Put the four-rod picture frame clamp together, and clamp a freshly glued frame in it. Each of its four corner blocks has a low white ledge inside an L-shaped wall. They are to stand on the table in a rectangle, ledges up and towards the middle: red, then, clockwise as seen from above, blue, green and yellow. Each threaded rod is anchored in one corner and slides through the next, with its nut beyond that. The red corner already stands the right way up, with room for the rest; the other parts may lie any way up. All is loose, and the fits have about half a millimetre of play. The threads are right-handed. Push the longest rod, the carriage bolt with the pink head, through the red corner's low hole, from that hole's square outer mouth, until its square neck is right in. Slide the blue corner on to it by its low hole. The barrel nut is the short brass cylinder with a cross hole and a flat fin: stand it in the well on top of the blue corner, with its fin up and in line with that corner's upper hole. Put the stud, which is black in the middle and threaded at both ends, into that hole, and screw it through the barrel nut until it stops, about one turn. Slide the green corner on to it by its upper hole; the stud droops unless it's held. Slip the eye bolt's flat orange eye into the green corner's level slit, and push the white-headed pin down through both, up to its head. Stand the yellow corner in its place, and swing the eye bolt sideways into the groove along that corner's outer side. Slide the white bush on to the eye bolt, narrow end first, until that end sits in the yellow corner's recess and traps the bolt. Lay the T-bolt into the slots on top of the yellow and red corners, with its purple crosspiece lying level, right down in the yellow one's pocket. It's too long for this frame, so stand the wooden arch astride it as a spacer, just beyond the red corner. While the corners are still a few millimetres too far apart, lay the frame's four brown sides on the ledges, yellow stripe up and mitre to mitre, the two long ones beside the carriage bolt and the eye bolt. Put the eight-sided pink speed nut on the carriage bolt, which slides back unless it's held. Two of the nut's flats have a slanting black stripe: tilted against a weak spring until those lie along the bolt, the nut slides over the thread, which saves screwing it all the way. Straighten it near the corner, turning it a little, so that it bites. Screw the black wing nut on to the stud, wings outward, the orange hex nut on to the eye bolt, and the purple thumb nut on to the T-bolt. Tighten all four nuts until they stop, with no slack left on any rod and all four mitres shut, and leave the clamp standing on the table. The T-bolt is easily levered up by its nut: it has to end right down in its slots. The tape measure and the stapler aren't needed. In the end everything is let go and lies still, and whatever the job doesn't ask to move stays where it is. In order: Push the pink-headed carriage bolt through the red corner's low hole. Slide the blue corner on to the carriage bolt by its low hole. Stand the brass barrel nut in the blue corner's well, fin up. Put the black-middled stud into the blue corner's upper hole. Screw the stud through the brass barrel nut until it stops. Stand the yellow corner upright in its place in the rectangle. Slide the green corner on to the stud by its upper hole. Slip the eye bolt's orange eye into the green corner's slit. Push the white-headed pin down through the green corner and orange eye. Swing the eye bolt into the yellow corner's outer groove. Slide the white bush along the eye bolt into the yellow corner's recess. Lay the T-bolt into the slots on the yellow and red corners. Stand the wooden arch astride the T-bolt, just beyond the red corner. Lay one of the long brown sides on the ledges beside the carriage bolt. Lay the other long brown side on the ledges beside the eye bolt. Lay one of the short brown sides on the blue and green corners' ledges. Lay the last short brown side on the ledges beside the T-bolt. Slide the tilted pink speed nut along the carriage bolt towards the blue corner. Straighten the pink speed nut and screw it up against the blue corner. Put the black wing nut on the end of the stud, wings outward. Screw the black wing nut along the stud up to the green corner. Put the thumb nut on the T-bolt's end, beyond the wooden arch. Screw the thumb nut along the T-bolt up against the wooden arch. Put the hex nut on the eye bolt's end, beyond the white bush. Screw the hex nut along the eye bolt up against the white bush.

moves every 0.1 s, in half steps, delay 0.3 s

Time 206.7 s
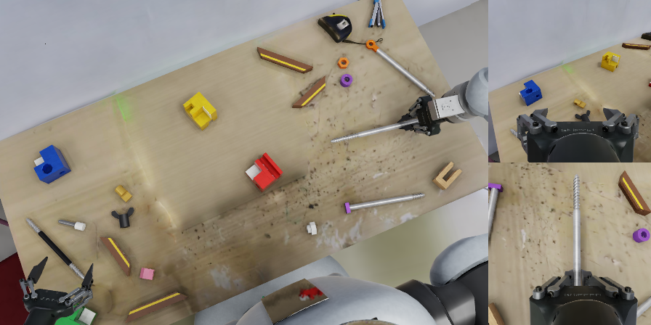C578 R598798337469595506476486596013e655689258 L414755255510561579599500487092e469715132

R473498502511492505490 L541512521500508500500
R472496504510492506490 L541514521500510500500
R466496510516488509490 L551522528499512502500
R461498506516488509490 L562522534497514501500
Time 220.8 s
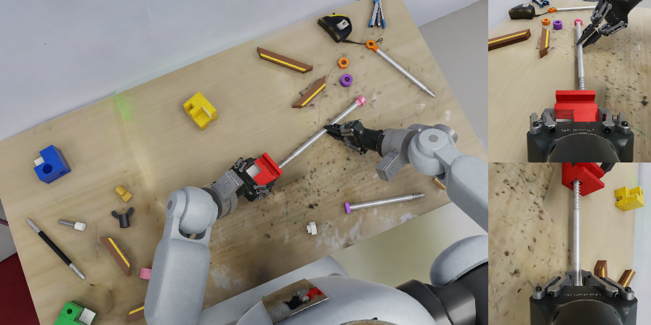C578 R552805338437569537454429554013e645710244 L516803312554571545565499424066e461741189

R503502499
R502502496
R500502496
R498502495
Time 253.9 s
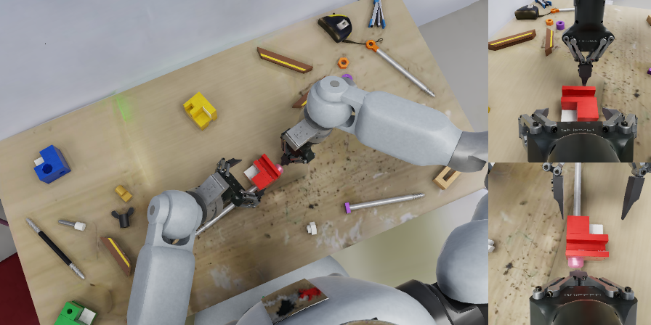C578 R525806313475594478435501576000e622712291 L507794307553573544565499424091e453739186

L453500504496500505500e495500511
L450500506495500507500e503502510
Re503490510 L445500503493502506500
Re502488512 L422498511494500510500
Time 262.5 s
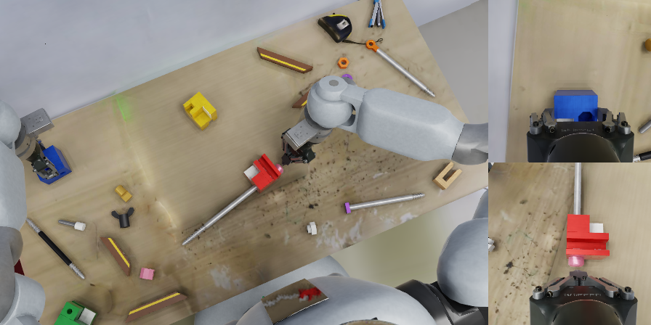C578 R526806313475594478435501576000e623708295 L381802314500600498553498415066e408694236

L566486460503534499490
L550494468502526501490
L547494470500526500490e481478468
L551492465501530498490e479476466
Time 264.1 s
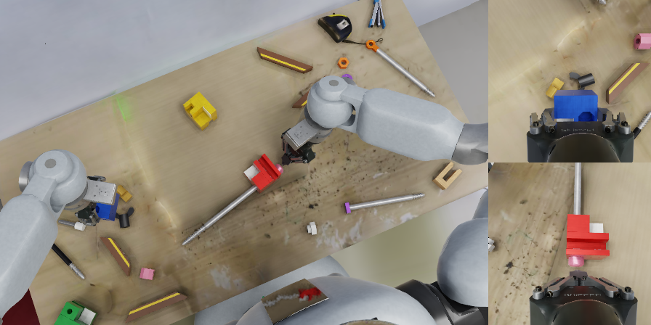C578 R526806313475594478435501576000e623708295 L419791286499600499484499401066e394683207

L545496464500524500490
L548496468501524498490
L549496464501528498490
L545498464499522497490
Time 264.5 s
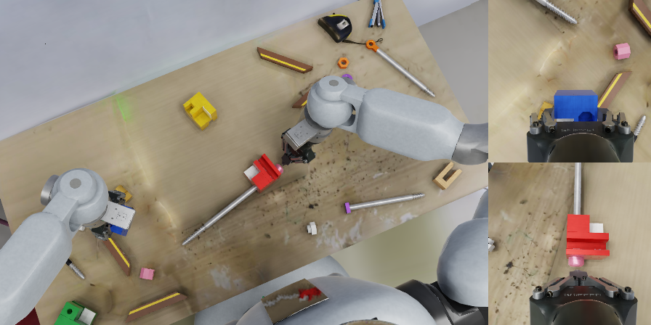C578 R526806313475594478435501576000e623708295 L427791279499600499468499405066e393682204

L544504466500522500490
L548510461502528501490
L547510463501524498490
L541516469500520500490
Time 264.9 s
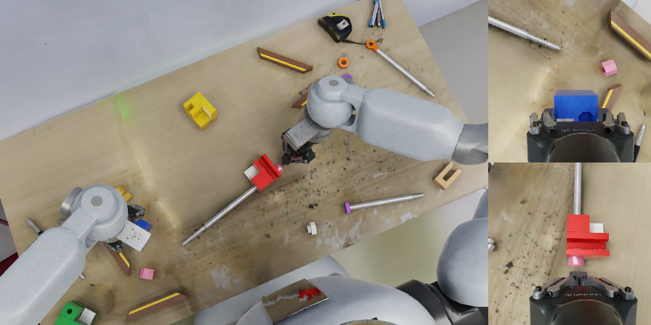C578 R526806313475594478435501576000e623708295 L437791272500600499453499412066e393682202

L533522472500520500490
L541522469499520497490
L528518479500516500490
L517508490500508500490
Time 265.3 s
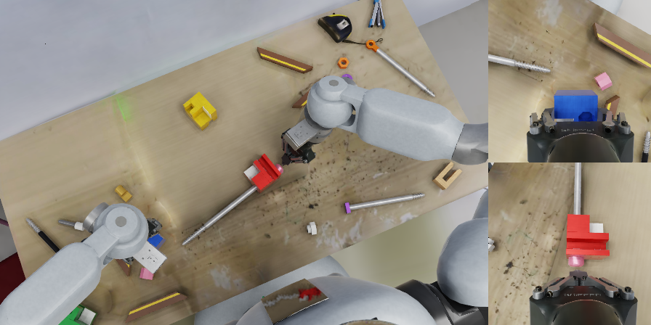C578 R526806313475594478435501576000e623708295 L446795264499600500437499423066e393683201

L513508495501506498490
L512512496500508500490
L514514493500508500490
L510512496
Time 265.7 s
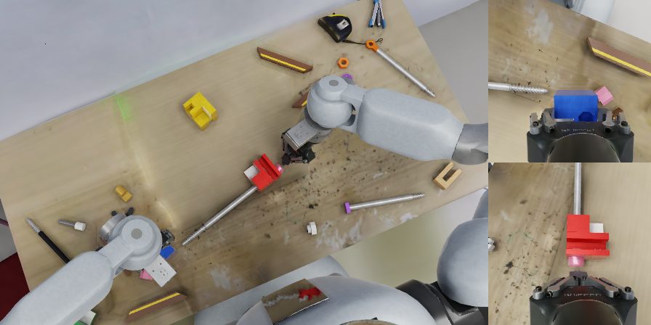C578 R526806313475594478435501576000e623708295 L451798260499600500430499429066e394685202

L506510496500504500490
L507508499
L504506500500504500490
L504506500
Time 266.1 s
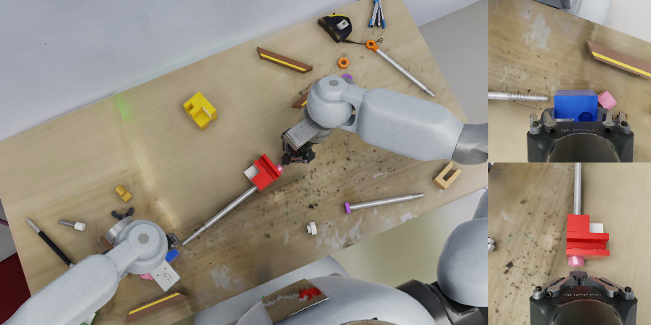C578 R526806313475594478435501576000e623708295 L453801259499600500427499432066e394687203

L504506500500504500490
L504506500
hold
hold
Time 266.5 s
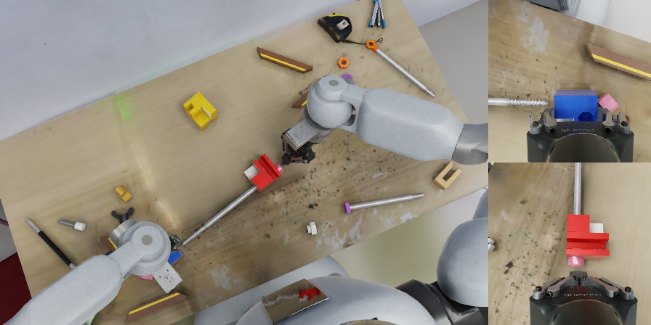C578 R526806313475594478435501576000e623708295 L454802258499600499425499434066e395687203

L500498504
L500498504
hold
hold
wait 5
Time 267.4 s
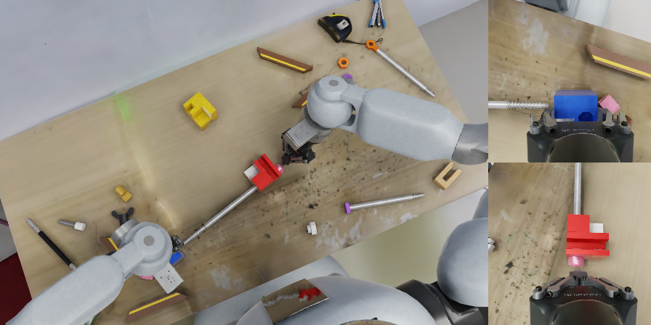C578 R526806313475594478435501576000e623708295 L455803258499600499424499435066e395688204

L501502509
L503502519500504500490
L506502522
L505502519499504502490
L506502511
L507502509
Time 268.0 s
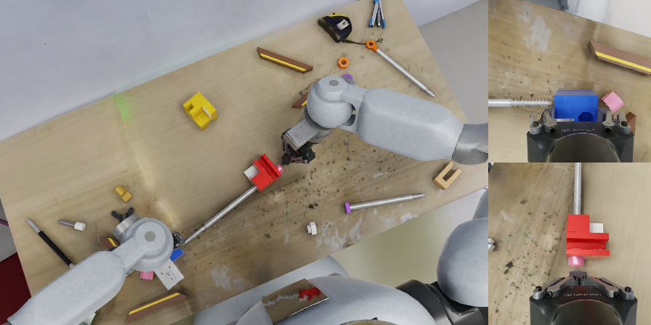C578 R526806313475594478435501576000e623708295 L455803261499600499423499436066e396689206

L505502504
L507502505
L507502503
L509502504
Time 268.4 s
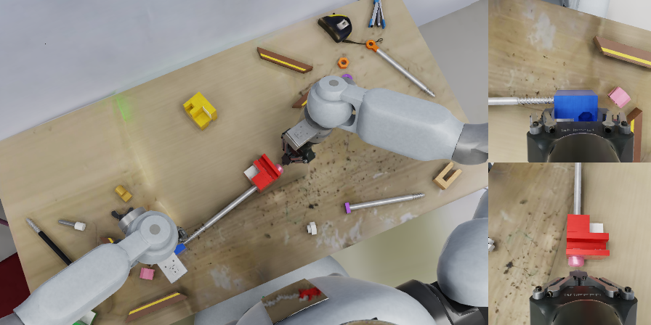C578 R526806313475594478435501576000e623708295 L457803263498600499422498437066e397690209

L507502503
L508502506
L508502506
L509502504
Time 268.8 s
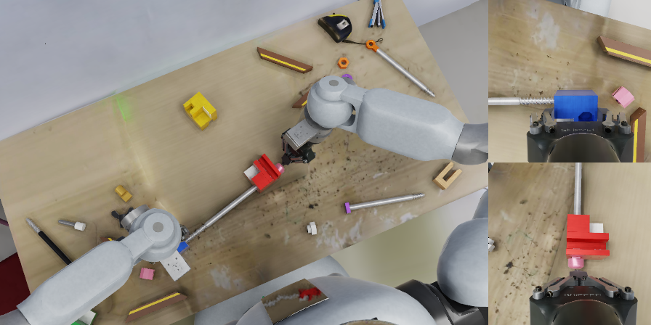C578 R526806313475594478435501576000e623708295 L458803264498600499422498437066e397691210

L504502502e500494511
Le499492508
hold
hold
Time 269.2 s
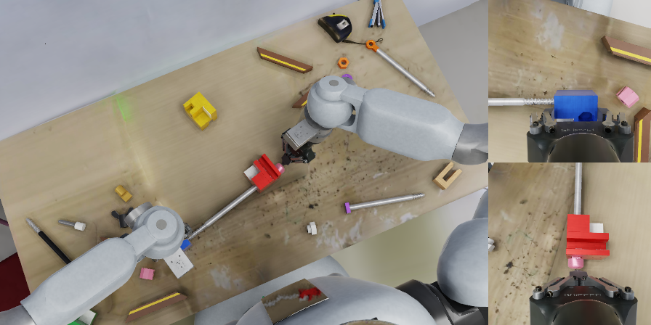C578 R526806313475594478435501576000e623708295 L460803266498600499422498437066e398692212

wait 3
L510502506
L520502515
L528502520
L527500520
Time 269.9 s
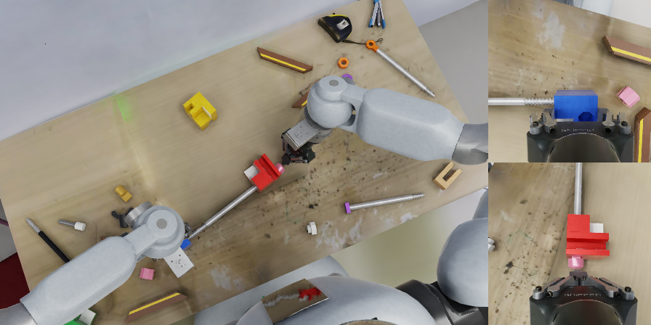C578 R526806313475594478435501576000e623708295 L460803266498600499422498437066e398691214

L527500520
L526500521
L526500521
L500500500
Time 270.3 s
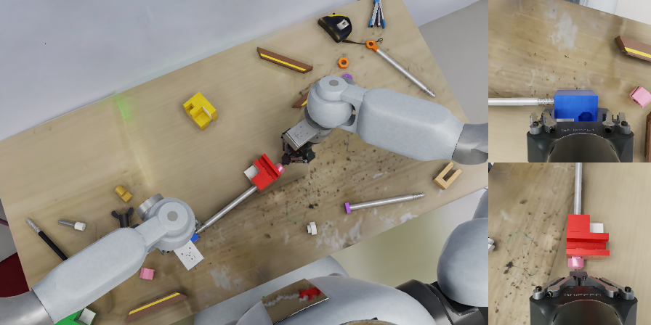C578 R526806313475594478435501576000e623708295 L465803270498600499422498437066e400693218

L500500500500500500490
L488502493
L508500506
hold
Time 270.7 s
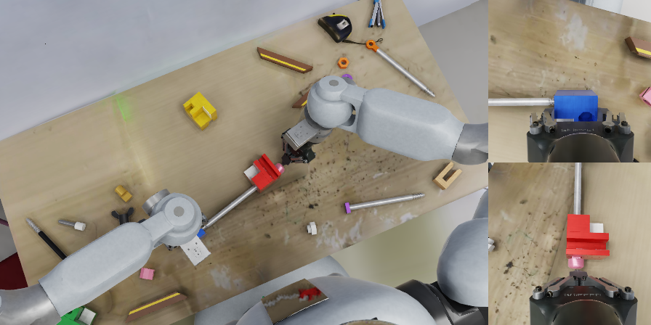C578 R526806313475594478435501576000e623708295 L468803272500600500422500438066e402695221

hold
L498498499501500498490
L496498498504500495490
L500498500
L503498503
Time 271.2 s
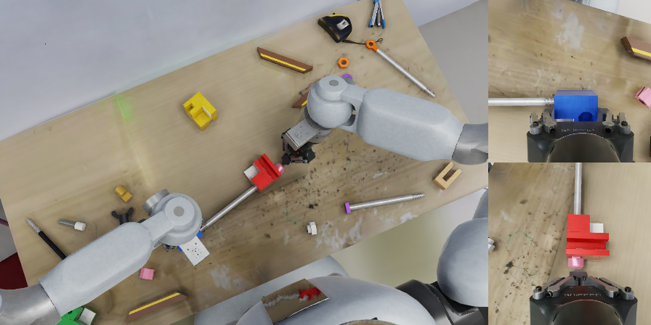C578 R526806313475594478435501576000e623708295 L467803271498600499422497437066e402695221

L507498505
L510498508e501492518
L510498508e502490520
L508498507
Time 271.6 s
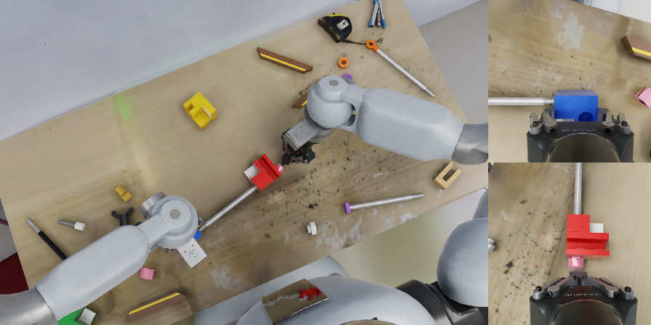C578 R526806313475594478435501576000e623708295 L466803271500600500422500437066e401694219

L508498507
L510498508
L507498505
L503498503
